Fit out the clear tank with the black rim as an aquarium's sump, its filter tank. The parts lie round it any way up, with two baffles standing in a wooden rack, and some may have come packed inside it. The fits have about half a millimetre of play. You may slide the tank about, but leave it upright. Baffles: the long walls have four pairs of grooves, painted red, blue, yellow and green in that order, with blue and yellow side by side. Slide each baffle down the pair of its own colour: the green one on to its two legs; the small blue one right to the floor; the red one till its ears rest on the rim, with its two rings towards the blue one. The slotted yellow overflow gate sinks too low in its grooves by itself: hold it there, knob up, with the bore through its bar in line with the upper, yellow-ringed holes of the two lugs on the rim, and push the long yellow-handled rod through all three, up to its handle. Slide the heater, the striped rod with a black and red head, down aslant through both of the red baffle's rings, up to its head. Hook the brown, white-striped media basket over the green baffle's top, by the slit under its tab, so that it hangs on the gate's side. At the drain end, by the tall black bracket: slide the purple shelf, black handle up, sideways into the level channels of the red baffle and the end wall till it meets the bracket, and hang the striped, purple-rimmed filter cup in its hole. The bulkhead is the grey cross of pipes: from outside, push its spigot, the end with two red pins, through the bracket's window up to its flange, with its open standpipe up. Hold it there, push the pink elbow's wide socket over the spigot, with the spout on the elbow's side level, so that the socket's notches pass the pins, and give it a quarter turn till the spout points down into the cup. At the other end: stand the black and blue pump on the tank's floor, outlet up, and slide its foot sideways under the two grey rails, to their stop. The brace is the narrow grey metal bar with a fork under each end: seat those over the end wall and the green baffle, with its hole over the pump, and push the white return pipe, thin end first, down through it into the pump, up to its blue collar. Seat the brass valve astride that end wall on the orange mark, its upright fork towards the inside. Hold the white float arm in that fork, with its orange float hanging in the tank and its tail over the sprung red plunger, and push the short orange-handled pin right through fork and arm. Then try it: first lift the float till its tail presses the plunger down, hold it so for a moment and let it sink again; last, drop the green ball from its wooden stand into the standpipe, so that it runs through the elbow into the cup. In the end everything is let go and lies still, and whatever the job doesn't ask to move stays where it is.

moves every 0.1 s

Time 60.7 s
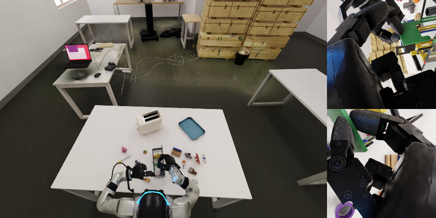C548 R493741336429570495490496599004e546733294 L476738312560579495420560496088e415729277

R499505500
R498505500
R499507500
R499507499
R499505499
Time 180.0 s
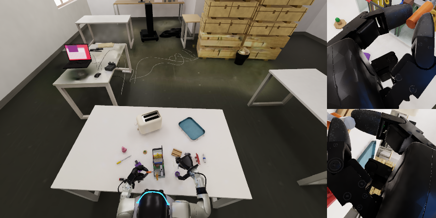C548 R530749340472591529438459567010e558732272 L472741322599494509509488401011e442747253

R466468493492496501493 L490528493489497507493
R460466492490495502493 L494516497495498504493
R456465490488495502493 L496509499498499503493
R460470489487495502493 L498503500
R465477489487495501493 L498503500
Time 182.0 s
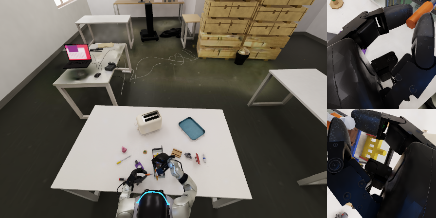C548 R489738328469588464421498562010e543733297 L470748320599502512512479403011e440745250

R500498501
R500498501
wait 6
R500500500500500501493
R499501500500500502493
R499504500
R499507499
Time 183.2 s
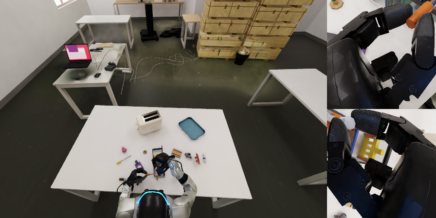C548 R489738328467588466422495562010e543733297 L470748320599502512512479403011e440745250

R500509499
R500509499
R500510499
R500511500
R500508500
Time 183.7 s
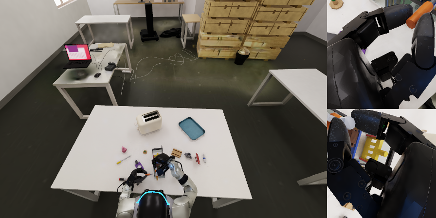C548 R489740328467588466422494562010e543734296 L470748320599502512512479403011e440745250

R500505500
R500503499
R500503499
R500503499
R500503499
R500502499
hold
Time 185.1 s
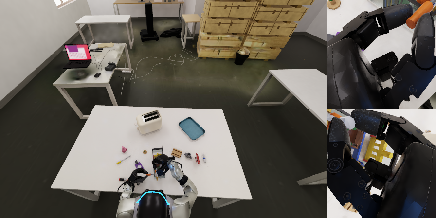C548 R489743328467588465422495562010e544735294 L471749320599502512512479403011e440745250

L505499501
L503498501
hold
hold
hold
R500500500500501500493 L502500502
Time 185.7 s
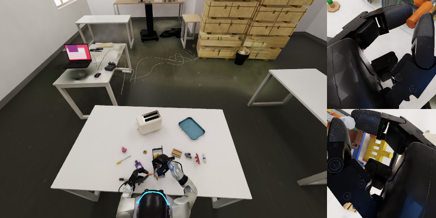C548 R489743328467588465422495562010e544735294 L472748320599501512512480403011e441746251

L504500503
L506500503
L507501502
L508501501
L508500501
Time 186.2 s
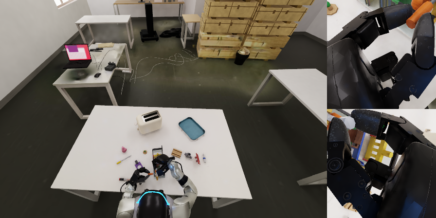C548 R489743328467588465422495563010e544735294 L474748321599501512512481403011e442746251

L505500501
L503500501
L501500500
hold
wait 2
L503500501
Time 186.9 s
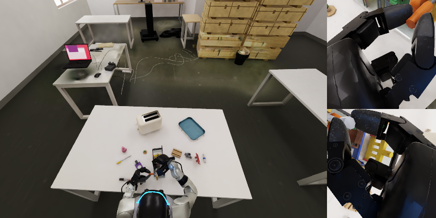C548 R489744328467588465422495563010e544735294 L476748321599501512512481403011e443747252

R500500500499500501493 L505500501500501501493
L507500501
L507500501
L507500502
L507500502
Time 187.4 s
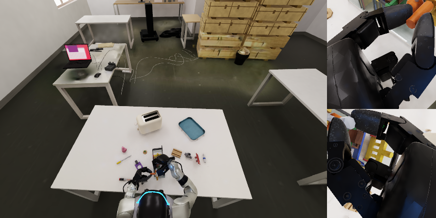C548 R489744328466587465422495563010e544735294 L479748321599502511511481402011e443747253

L505500501
L503500500
hold
hold
hold
R500500500500500500522 L501499500500500500514
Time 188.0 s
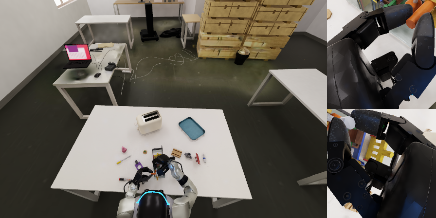C548 R489744328466587465422495563010e544735294 L479749321599503511511481403011e444747253

R500500500500500500522
R500500500500500500515
R500500501500500500511 L501499500
R500500501500500500508 L502499501500500499513
R500500501500501500506 L502499501500500499513
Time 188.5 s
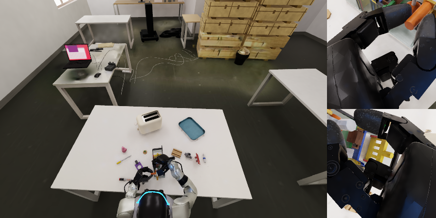C548 R489744328466587464422495562021e543735294 L480748322599502511511481403016e444747253

R500500501501501500505 L501500500500500500511
R500500500501500500505 L500501500500500500509
R500500500501500500505 L500501500500500500507
R500500499500500500505 L500501500500500500506
L500501500499500500506
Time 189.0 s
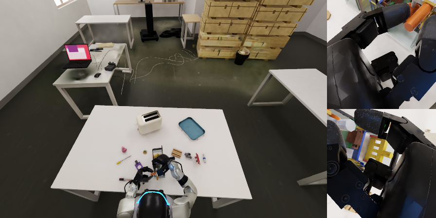C548 R489743328466587465422495563022e543735294 L480748322599502511511481403021e444748253

L500501500499500500505
L500500500500500500505
L500500500500500500505
L500499500500500500505
L500500500500500500505
L500500500500500500505
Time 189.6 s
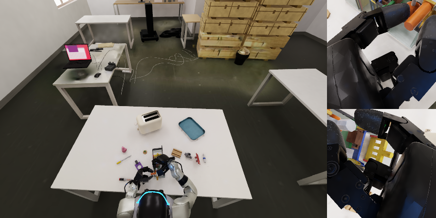C548 R489744328466587465422495563022e543735294 L480749322599502511511480403021e444748253

L500499500500500500505
L500499500500500500505
R502489503 L496494501500500500505
R504477505 L491488502501500500505
R504466504 L478487505499499506505
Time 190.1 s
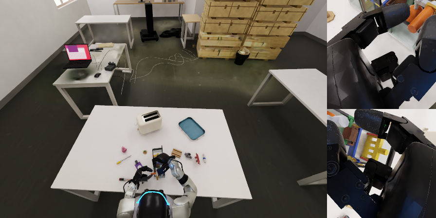C548 R490739329466587465422495563022e543734296 L478746323599503512512481403021e442747256

R503463502 L469490508497499512505
R502469500 L453501516493497525506
R501476500 L442512521490494534506
R501487500 L435518524488492540506
R501494501 L432521525487490541506
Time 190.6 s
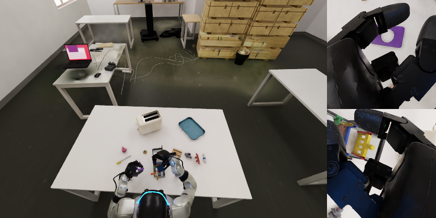C548 R490728329466587465422495563022e543729301 L458748331588547512523481405022e427742269

R501498500 L431521527488489541506
R500498501 L431521526488489541506
L433519526489490540506
L434517525490490539506
L440514522492491535506
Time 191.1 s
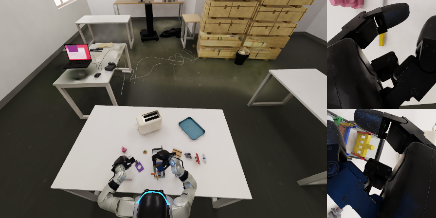C548 R490728329466587465422495563022e543729301 L433756342545589507542486410023e416727282

L446512519494492531505
L454509516495493527505
L457504516497494524505
L463501513498495520506
L468498511500495516506
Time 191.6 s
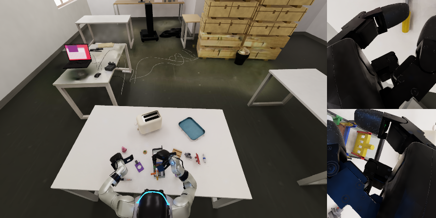C548 R490728330466587465422495563022e543729302 L419763347513599499549493413024e416723290

L475495509501496512505
L480494509502496509505
L483493509503497508505
L484492509503497507505
L486490508503497506505
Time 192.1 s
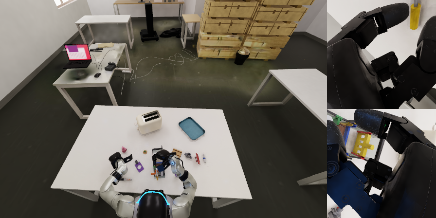C548 R490728330466587465423495563022e543728302 L414765348503600496550496414024e417723292

L489490508504497504505
L491490507504497503505
L492489506504497502505
L491489506504497502505
L491489506504497502505
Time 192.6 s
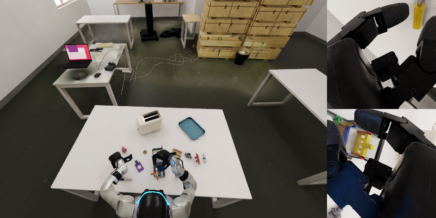C548 R490728330466587465423495563022e543728302 L414764349501600497551497414024e418723292

L492490505503498502505
L495493503502499501505
L497497501501499501505
L498499501501499500505
L499500500500500500505
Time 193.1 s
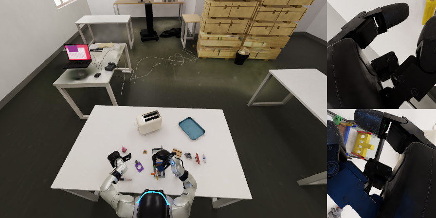C548 R490728330466587465423495563022e543728302 L412762350500600500553500415024e417722293

L500500500500500500505
L501500500500500500505
L501501500500500500505
L501500500500500500505
L501500500500501500505
L501501500500501500505
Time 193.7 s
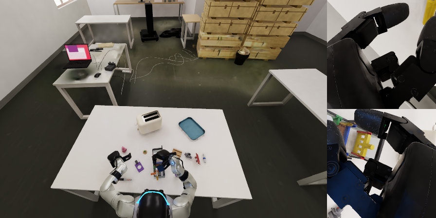C548 R490728330466587465423495563022e543728302 L412762350500600500553500415024e418722293

L501506500500499500500
L500511500
L499513499500497500500
L498511499500497500500
L499508499
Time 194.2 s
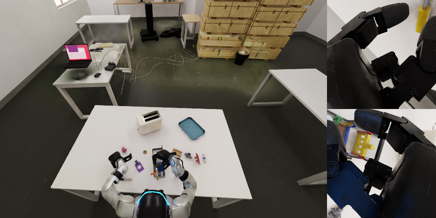C548 R490728330466587465423495563022e543728302 L412766350500600500554500416024e419724293

L498507499
L499508499
L500508500
L500505500
L499502500
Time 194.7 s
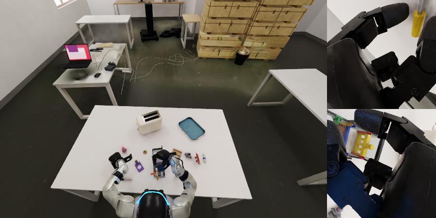C548 R490728330466587465423495563022e543728302 L412768350500600500555500416024e420726293

L499503499500499500491
L499504499500499500491
L500504499500499500477
L500503499500500500479
L500502499500500500488
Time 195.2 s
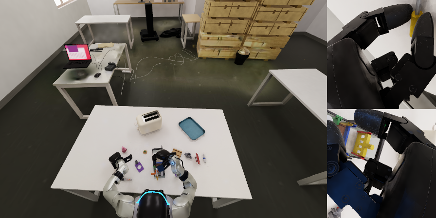C548 R490728330466587465423495563022e543728302 L412769350500600501555501417010e420726293

L500502499499500500494
L500502499499500500494
L500502499499500500494
hold
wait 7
R502498501500497506500 L501495499
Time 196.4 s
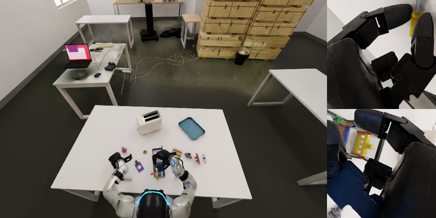C548 R490728330465587465422494563022e543729301 L412769350499600500556501417010e420726293

R503497502500493512500 L501489500
R504494504499488522500 L506484500499503494494
R504491505498484528500 L509479502499506489494
R505489506498483531500 L518474503498510478494
R506489506499483532500 L527471504497514470494
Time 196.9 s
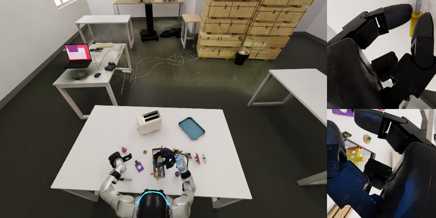C548 R492725332445571455419468549022e541733298 L417764349517598492548485413010e417722292

R506490505497487531500 L533468504496517464494
R506491504495491530500 L535466503495518461494
R508489506490500532500 L536466503494518460494
R508487507486507535500 L534465503494517459494
R509486507481516533500 L534465503495516460494
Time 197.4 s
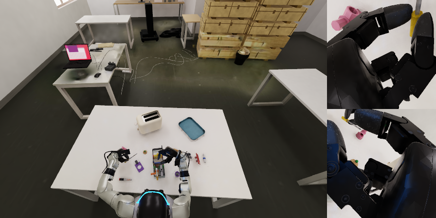C548 R495722336420531449442440555022e536738296 L432753348563571469507455411010e416717293

R509485507478522529500 L535466502496516460494
R507484506476525523500 L538463501497512459494
R504483505476526520500 L542460501498510456494
R503485503476525517500 L549454500502502455494
R502486502477523515500 L553449501504495455494
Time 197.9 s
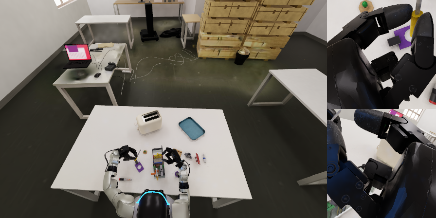C548 R499718339402490482488452587022e534746283 L449741347585525454468456416010e420721298

R501488501479520513500 L557446498505490455494
R500490501481518511500 L559441499506488454494
R499493500483516509500 L555442498505487456494
R498494499485514508500 L553441498506487458494
R497495498488510507500 L546449496505489464494
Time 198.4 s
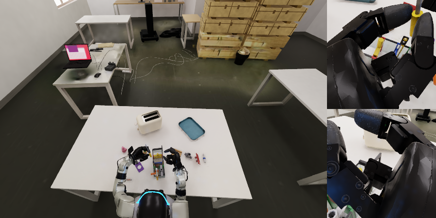C548 R502713342406473521527481595022e527748278 L477720346588461473464484408010e432737294

R496496497490507506500 L539456495504490469494
R495498496493505504505 L530466496504492476494
R494498496496501502505e497500498 L517478496503496486494e522508499
R493498496497501502500 L514482496503497489494
R492499495498499502500 L515484496502498490494
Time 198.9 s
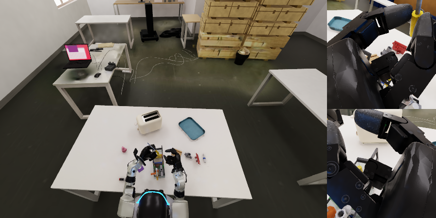C548 R503713343410471534537492592023e523748278 L487710346576438481472495404010e445744292

R492497495 L516484495503498489494
R491499495500496501500 L510489496503499494494
R491499495500496500500 L506493496502500497494
R492498495501496501500 L504494495
R492498495501496501500 L503495495
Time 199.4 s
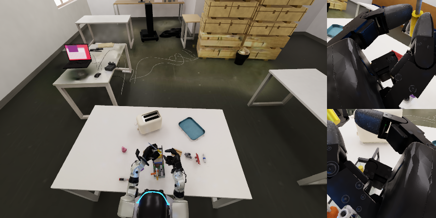C548 R503713342410471533537493593023e523748278 L490708346572433483475498403010e449745292

R493498495501497501500 L503495495
R496499497 L504495495
R498500498 L503495496
L502496497
L501498498
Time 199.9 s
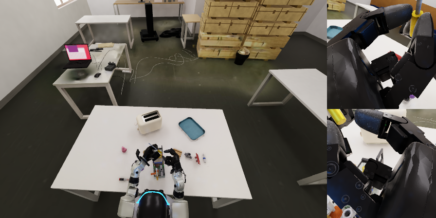C548 R501713341410470531535492593023e523749277 L490707345572433481473499404010e450745291

hold
hold
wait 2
L504501499503503499494
L507502498505505498494
L509504498506506498494
